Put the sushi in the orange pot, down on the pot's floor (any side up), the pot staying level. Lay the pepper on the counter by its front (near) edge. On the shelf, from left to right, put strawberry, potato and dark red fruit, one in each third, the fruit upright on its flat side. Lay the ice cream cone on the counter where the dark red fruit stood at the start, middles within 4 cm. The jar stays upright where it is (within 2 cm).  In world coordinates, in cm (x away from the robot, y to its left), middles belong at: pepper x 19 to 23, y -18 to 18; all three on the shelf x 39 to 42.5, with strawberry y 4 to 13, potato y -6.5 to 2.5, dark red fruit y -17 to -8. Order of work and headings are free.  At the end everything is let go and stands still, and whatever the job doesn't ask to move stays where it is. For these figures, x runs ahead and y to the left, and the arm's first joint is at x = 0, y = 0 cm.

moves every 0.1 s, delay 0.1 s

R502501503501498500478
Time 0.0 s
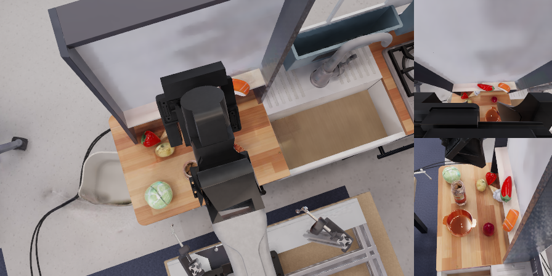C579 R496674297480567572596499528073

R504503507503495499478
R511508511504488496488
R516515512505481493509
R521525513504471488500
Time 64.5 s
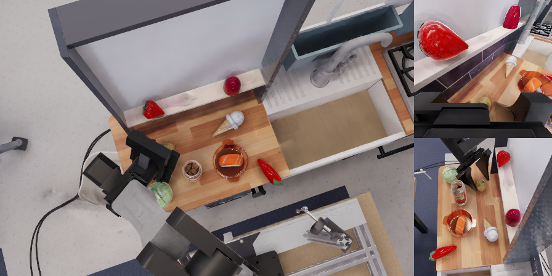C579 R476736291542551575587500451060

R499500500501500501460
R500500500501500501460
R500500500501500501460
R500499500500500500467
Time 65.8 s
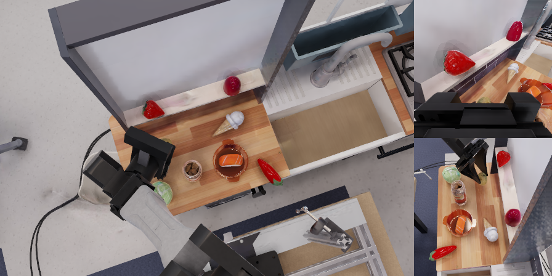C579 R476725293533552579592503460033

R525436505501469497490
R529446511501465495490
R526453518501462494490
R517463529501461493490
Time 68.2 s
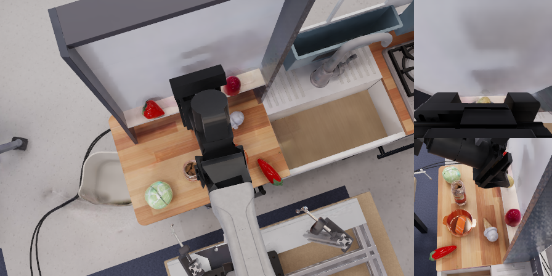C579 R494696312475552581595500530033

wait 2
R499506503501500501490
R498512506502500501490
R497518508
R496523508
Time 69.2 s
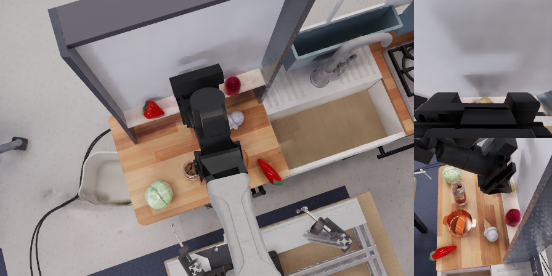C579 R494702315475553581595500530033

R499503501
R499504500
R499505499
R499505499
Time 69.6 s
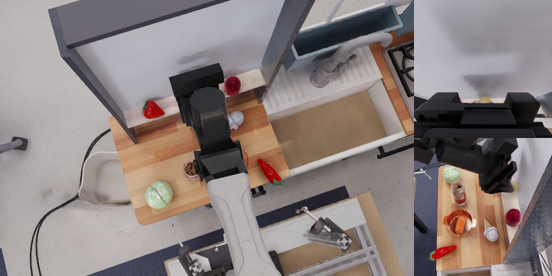C579 R494702315475552582595500530033

R499504499
R500502500
hold
hold
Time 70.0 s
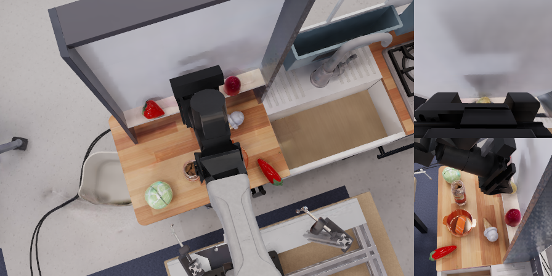C579 R494703315475551582595500530033

hold
hold
R500500499499500500525
R500500499499500500525
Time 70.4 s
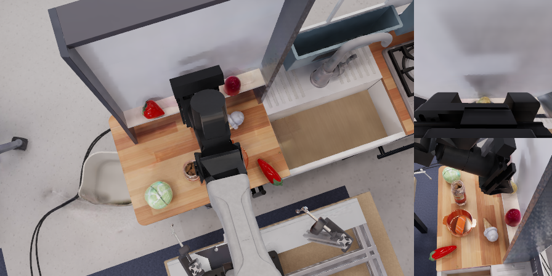C579 R494703315475551582595500530033

R500499499499500500524
R500499498499500500505
R502496493497500500500
R503493487494500499500
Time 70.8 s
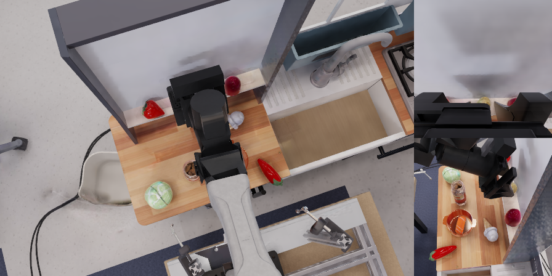C579 R494703315475551582596500530058

R506479480494500499500
R507462475495500499500
R507449475500500500500
R508447474502500501500
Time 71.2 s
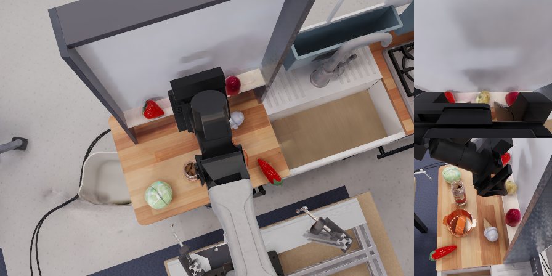C579 R495698311475555580596500530058

R509462475
R509477477499500500500
R505488483
R501493488499499500500
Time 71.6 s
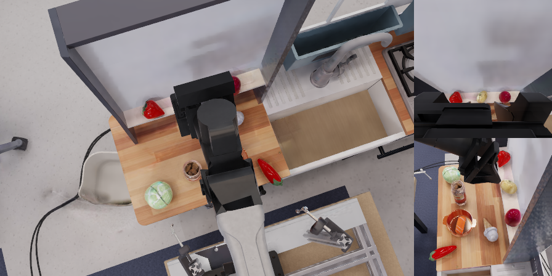C579 R497686306476551582596500529058

R500494492
R499494494
R500494494
R500495494
R500495494
R499495494
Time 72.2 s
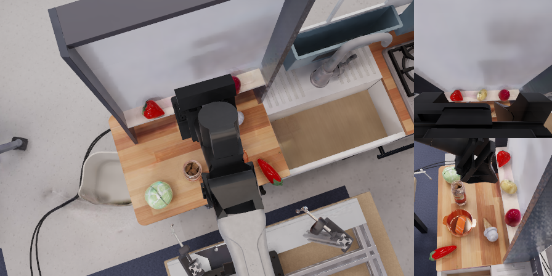C579 R497686304476552582596500529058

R499495495
R499497497
R500498499
R500497501
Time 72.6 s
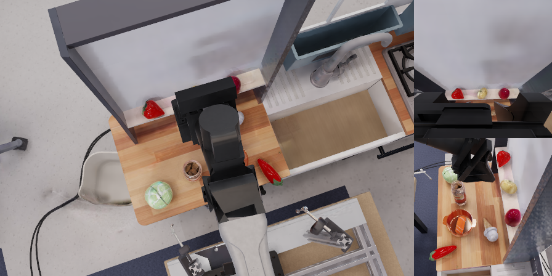C579 R498685303475552582596500529058

R499497501
R499496502
R500497502
R500498501
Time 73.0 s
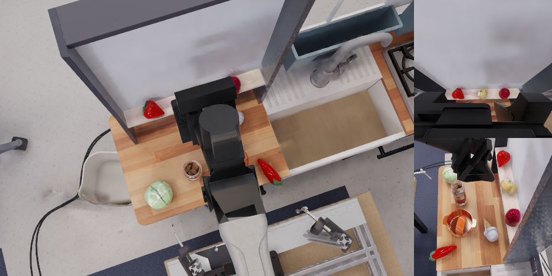C579 R497685303475552582596500530058

hold
hold
hold
hold
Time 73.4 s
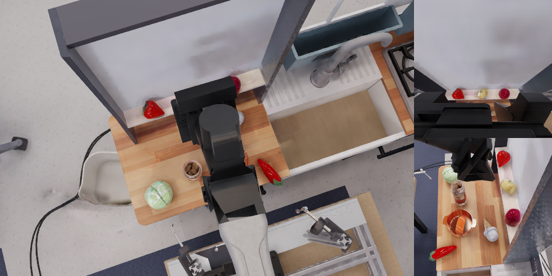C579 R497684303475552582596500530058

hold
hold
hold
hold
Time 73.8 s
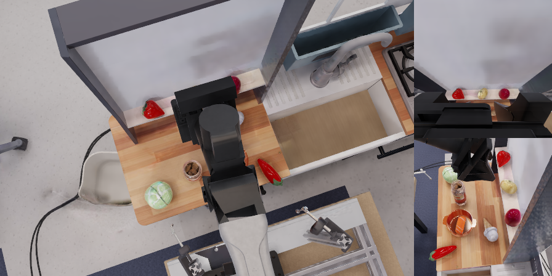C579 R497684303475552582596500530058

hold
hold
hold
hold
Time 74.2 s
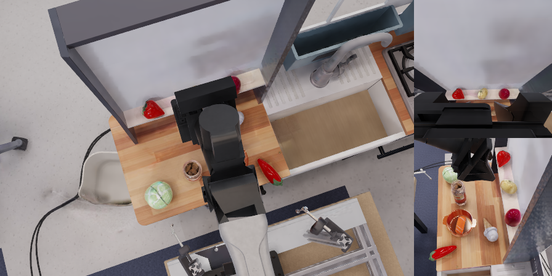C579 R497684303475552582596500530058

done
